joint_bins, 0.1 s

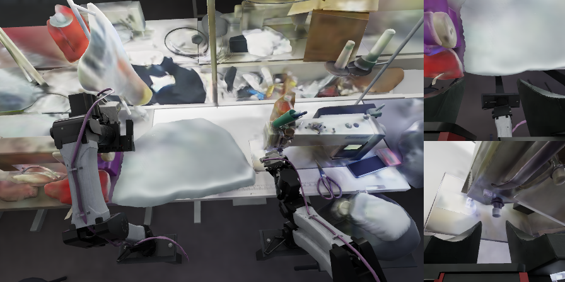R joints 15 51 7 33 21 -32, 297 -279 120, 98 -10 -20, 3 -81 58, 41. L joints 11 86 111 -87 6 10, 275 325 313, 49 -1 -87, -1 -100 1, 87. Camera -108 10 932, 54 0 -84, -4 -100 -3

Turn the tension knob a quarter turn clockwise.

128 128 128 128 128 128 121 128 128 128 128 128 128 255
